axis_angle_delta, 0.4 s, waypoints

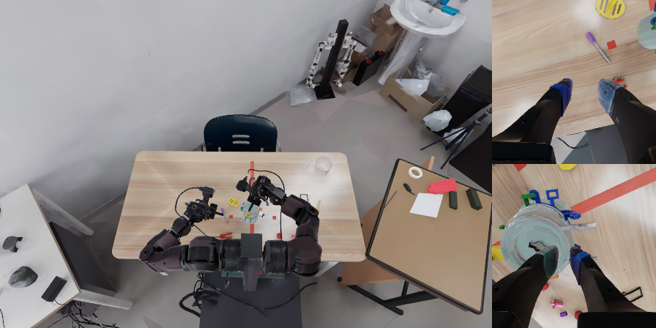R 326 -7 132, 7 14 -99, 91 -41 1, 11. L 261 192 186, 41 -11 -91, -27 -96 0, 26. Camera -195 22 1337, 51 1 -86, 2 -100 0

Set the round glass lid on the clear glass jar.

right position: -0.2 0.2 -0.3; rotation: -0.17 0.37 0.92 1.1; gripper: 0.0
left position: 0.0 0.0 0.0; rotation: -0.57 -0.58 -0.59 0.4; gripper: 2.6
